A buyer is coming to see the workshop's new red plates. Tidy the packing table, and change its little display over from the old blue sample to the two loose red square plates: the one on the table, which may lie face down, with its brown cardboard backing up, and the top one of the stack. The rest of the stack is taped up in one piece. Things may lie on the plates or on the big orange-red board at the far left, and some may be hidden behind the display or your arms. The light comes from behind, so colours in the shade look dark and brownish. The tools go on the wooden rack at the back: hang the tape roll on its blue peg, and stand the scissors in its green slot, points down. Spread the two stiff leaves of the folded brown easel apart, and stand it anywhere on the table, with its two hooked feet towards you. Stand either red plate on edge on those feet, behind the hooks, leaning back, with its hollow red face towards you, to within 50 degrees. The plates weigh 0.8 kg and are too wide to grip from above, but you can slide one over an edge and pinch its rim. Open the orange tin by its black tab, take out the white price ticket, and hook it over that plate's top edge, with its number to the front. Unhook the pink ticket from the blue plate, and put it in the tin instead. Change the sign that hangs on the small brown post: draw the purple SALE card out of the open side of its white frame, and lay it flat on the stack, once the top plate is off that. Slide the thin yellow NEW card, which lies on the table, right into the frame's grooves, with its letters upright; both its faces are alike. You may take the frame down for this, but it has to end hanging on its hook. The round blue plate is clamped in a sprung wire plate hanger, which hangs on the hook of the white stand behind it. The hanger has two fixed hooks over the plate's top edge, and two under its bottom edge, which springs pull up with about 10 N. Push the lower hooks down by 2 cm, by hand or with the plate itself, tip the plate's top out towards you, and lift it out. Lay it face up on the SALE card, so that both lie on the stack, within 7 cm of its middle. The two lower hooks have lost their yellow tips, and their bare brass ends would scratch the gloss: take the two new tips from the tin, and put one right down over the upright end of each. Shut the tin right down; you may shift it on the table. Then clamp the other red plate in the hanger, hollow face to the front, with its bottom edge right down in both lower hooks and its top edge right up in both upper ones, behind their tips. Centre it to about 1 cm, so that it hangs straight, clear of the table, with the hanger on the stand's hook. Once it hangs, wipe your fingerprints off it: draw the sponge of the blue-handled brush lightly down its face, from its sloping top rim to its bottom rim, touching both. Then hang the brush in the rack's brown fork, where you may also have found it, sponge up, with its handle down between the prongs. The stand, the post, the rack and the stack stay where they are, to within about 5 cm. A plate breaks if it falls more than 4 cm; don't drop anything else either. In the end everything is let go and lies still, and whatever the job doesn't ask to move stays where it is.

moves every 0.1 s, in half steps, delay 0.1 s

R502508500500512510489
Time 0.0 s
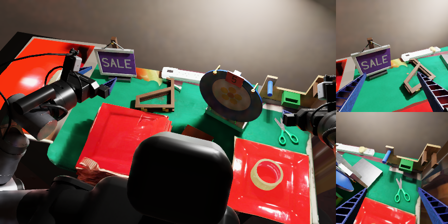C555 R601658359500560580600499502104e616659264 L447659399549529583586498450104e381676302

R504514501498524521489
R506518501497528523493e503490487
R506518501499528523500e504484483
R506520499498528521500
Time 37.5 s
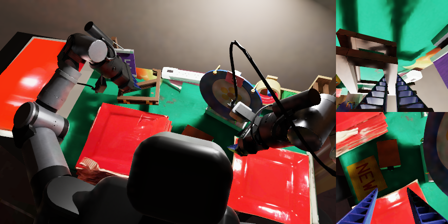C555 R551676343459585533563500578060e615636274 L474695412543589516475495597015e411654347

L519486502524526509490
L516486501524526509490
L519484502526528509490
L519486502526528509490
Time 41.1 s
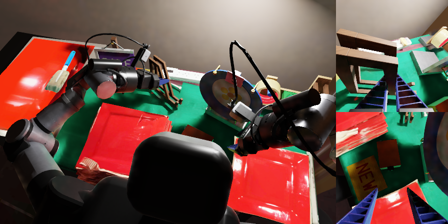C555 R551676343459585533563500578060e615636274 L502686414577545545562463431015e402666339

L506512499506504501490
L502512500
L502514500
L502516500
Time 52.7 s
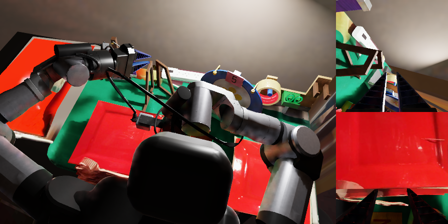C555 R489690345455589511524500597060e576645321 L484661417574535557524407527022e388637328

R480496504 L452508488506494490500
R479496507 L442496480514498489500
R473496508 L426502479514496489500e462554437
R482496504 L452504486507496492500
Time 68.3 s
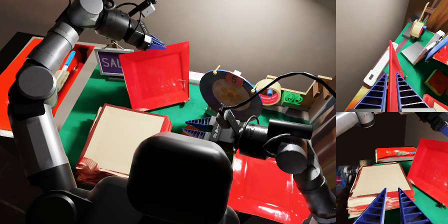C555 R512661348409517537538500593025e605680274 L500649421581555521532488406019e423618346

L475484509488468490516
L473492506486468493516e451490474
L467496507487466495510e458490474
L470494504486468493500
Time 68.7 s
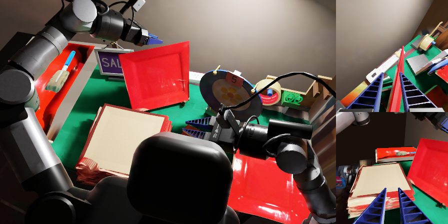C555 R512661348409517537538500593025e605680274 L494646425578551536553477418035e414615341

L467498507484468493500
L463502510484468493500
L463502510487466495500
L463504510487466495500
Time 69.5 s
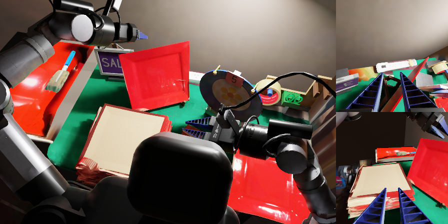C555 R512661348409517537538500593025e605680274 L479647429559555559581456461036e406609332

L463510510486466493500
L463510510486466493500
L465510508486468493500
L467508507486468493500
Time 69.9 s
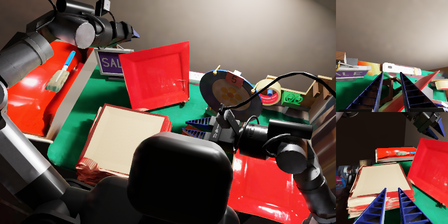C555 R512661348409517537538500593025e605680274 L471649431546559566585448488036e407605329

L467508507487466495500
L466506505487466495500
L464506504487466495500
L462506504486466493500
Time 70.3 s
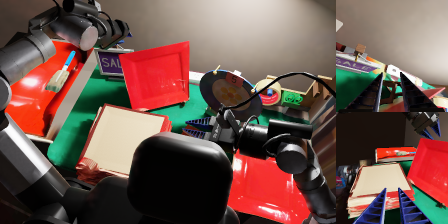C555 R512661348409517537538500593025e605680274 L464651433532565569582444514036e410601328

L464504506486466493500
L462506506487464495500
L464506506489464494500
L464506506489464494500
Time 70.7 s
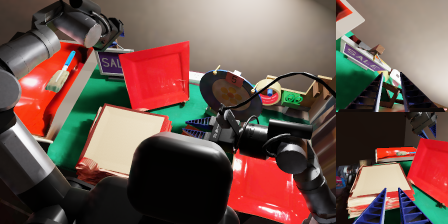C555 R512661348409517537538500593025e605680274 L457653434518571569572443540036e415598328

L462506506489464494500
L464506506488464492500
L462512506488464492500
L465514508489464494500
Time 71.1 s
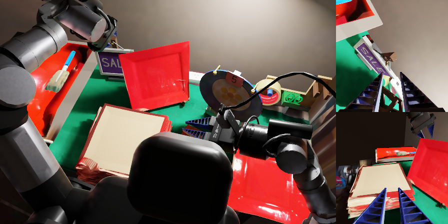C555 R512661348409517537538500593025e605680274 L450655434504576565555444562036e421596329

L465518508489464494500
L467518507490462494500
L469518507490466494500
L477516505491472496500
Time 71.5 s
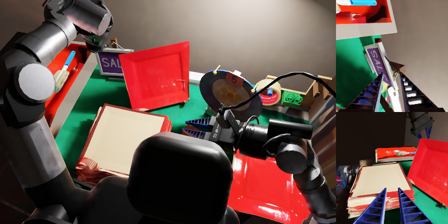C555 R512661348409517537538500593025e605680274 L444658436491581558534448578036e428597333

L479512505493476495500
L489506505497488497500
L491506504500490498500
L490508502497486497500
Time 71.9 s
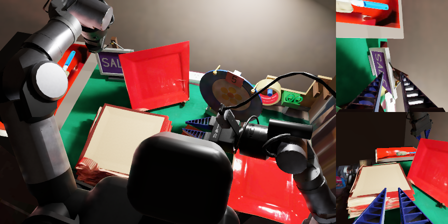C555 R512661348409517537538500593025e605680274 L440660436486584553522451584036e432600336

L488510503495484497500
L488508503496486499500
L491508504498486498500
L493506504497490497500e497516513
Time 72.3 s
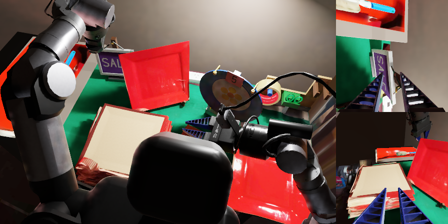C555 R512661348409517537538500593025e605680274 L439662437482585549514453587036e434602339

L496502501e492510508
hold
hold
hold
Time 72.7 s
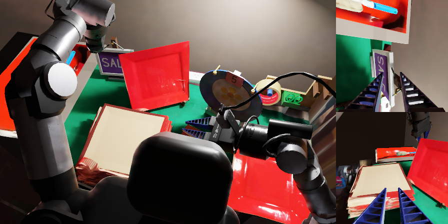C555 R512661348409517537538500593025e605680274 L438663437481586547510454588036e434605341

hold
L490524510502498502500
L482550520
L481552516
L486534513
L495522513
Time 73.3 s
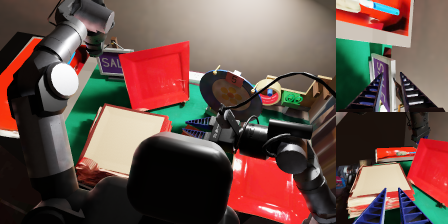C555 R512661348409517537538500593025e605680274 L435670440480586548509453588036e434608342

L499522513
L499514506500500500464
L500504502500500500464
L502500502500500500478
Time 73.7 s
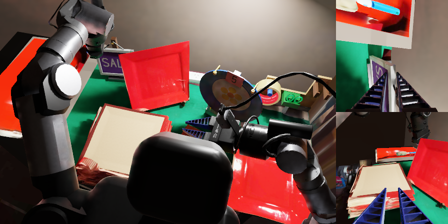C555 R512661348409517537538500593025e605680274 L434673442480586548509453588019e434610344

L502500502500500500486
L502502500500502500486
L502500500500502500486
L502482498
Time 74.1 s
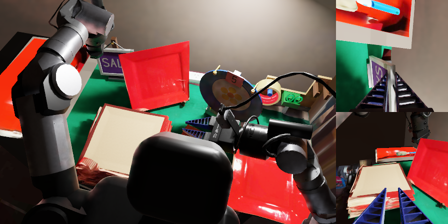C555 R512661348409517537538500593025e605680274 L434674442480586548509453588015e434610344

L501464496
L498466474
L497480449
L478488437497508503490e432456451
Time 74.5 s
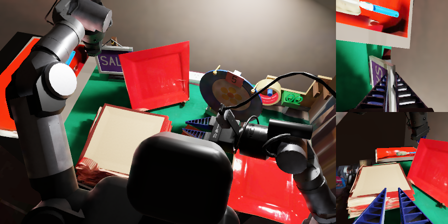C555 R512661348409517537538500593025e605680274 L433669438480585548509453588015e431606341

L467484442495514503490e427472455
L466482448496516501490
L472476445496516501490
L474474438496514501490
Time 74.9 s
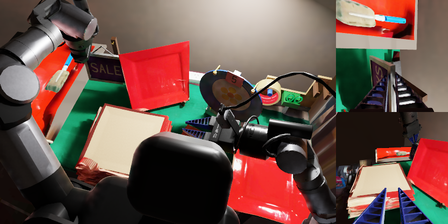C555 R512661348409517537538500593025e605680274 L426665427483587547518456588015e418600331

L479472441496512501490
L504474442496510501490
L526474441498506498490
L535474443498506498490
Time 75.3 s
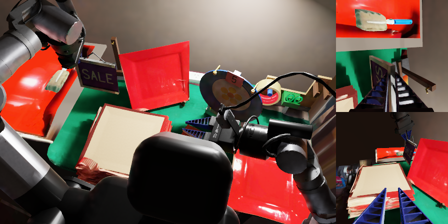C555 R512661348409517537538500593025e605680274 L424660414485588545524459588015e409597322

L540480446
L546484449
L551486450
L551488450498504500490
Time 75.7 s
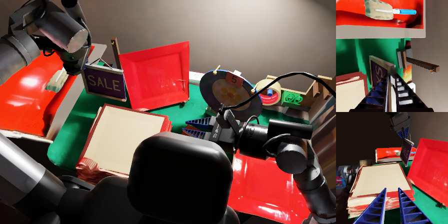C555 R512661348409517537538500593025e605680274 L432657403487589545525459588015e406595316

L552488448
L553490450498504500490
L553492450498506500490
L553492450498506500490
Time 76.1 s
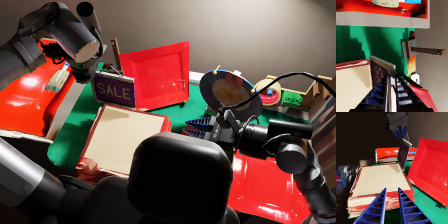C555 R512661348409517537538500593025e605680274 L443655393488589543526461588015e408592313

L553494450
L550494448498506502490
L550496446498508502490
L545496451498508500490
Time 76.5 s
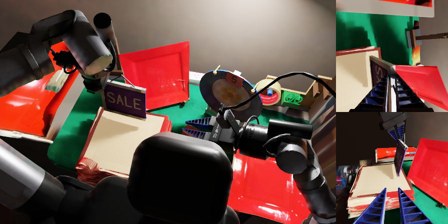C555 R512661348409517537538500593025e605680274 L453654382489590542529463588015e410589310

L528496467
L521496475
L523498473500504500490
L523498473
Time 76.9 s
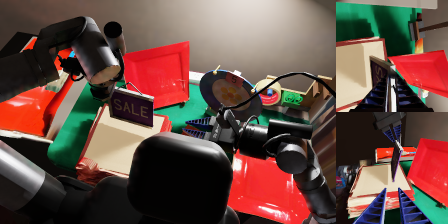C555 R512661348409517537538500593025e605680274 L458653376490590541531463588015e412587308

L518498478500504502490
L515496482
L511498485500502500490
L512498487
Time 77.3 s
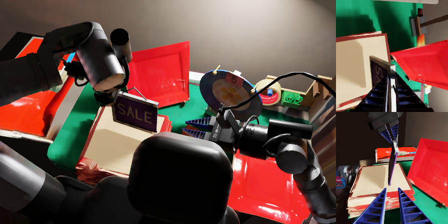C555 R512661348409517537538500593025e605680274 L462653371490590542534464587015e413586306

L510498490498502500490
L510498490
L510498490500502500490
L507500492
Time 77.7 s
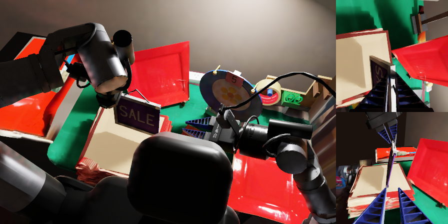C555 R512661348409517537538500593025e605680274 L464653369491591541534464587015e414585305

L503500497
hold
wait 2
R477506505492500510500
R452514513482500520500
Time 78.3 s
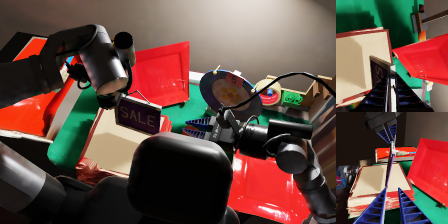C555 R511661348409517537538502592025e605681275 L464653369491591541535464587015e414585305

R438518516478500523500
R434518516480500523500
R442512515487500515500
R450508515493500506500
